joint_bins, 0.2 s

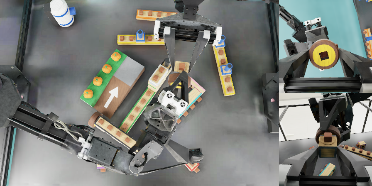R joints -36 20 9 69 110 -123, 38 -92 242, -98 13 -13, 13 99 -5, 31. L joints -23 32 -9 86 81 -12, -7 -85 244, 87 -48 -13, -2 23 -97, 51. Camera -167 -22 774, 25 5 -97, 3 -100 -4

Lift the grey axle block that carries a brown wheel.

128 128 128 128 128 128 0 128 129 127 127 129 128 42
